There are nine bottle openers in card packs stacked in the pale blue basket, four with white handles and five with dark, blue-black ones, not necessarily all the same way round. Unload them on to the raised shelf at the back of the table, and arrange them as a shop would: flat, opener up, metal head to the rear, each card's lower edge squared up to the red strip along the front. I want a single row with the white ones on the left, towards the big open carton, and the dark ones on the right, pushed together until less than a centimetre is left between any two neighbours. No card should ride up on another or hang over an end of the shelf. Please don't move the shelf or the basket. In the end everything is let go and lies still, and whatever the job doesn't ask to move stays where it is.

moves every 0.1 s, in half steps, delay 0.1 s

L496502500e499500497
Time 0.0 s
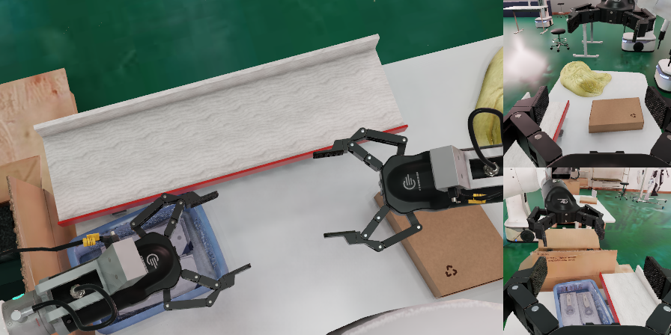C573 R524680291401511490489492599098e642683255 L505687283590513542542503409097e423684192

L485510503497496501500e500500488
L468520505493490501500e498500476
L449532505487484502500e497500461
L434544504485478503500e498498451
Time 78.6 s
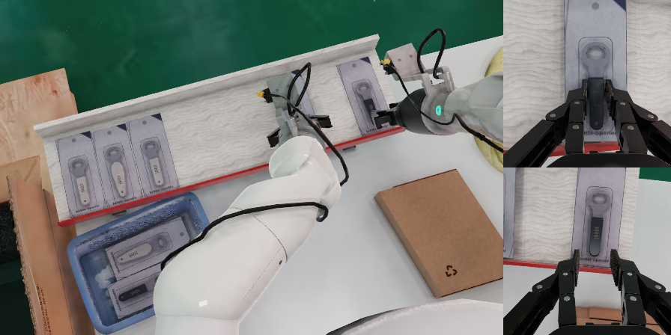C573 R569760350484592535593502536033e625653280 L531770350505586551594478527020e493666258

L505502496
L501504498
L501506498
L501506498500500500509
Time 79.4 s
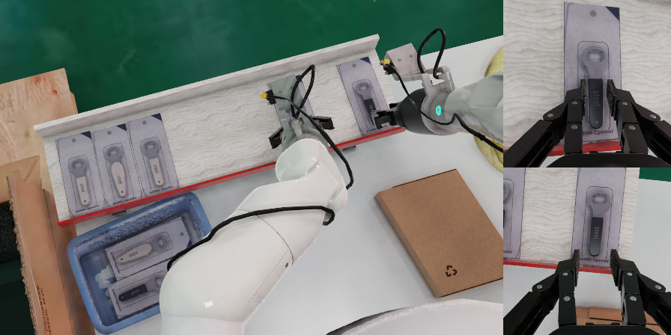C573 R569760350484592535593502536033e625653280 L531771350504586551594480527027e495667257

Le497512496
L496504500
hold
L503498502
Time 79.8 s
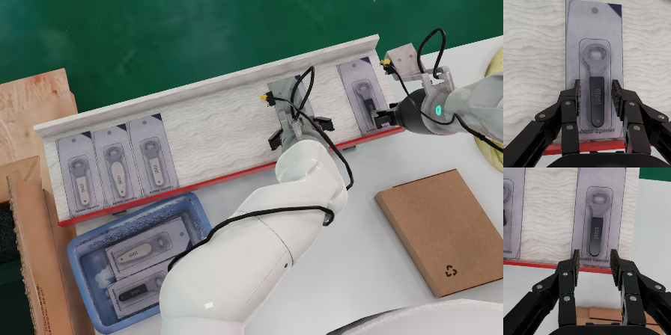C573 R569760350484592535593502536033e625653280 L531771350504586551594480527034e495668257

hold
hold
hold
hold
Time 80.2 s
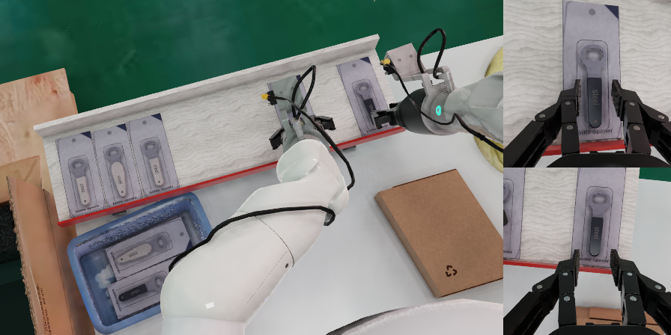C573 R569760350484592535593502536033e625653280 L531771350504586551594480527034e495668257

hold
L497484496499506502500
L497470494501514503500
L477458487503520504500
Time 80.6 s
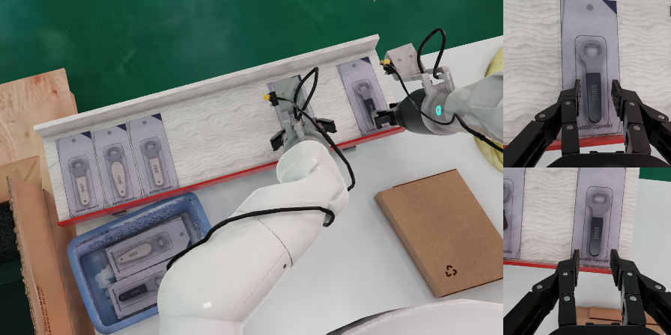C573 R569760350484592535593502536033e625653280 L532770349506586551595480523034e492667257

L453460478503526506500
L427476470502524508500
L416490466502520508500
L419496464501520507500
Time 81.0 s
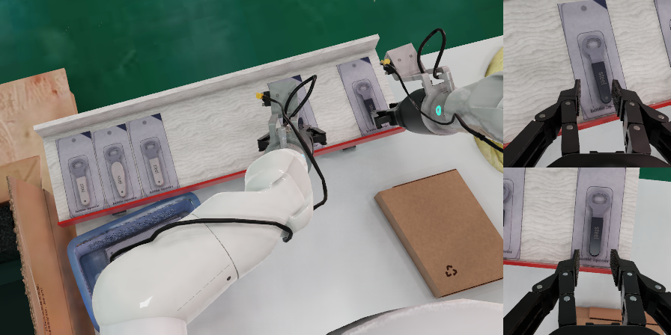C573 R569760350484592535593502536033e625653280 L527764343512585550599484504034e475664257

L423496466502520505500
L426496465502520505500
L424500459500520504500
L426498460496520503500
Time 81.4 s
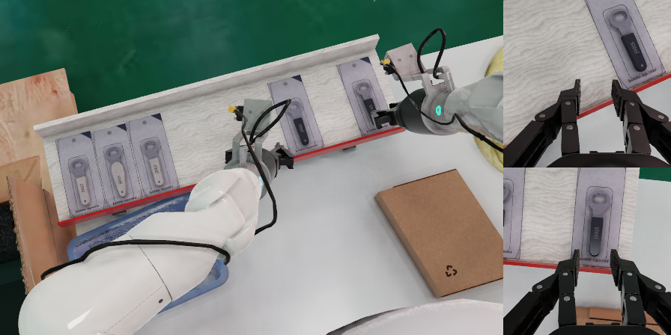C573 R569760350484592535593502536033e625653280 L514764334517586548598488486034e457662251

L425498462495520502500
L434496467495518502500
L436498464497518501500
L436496464500520500500
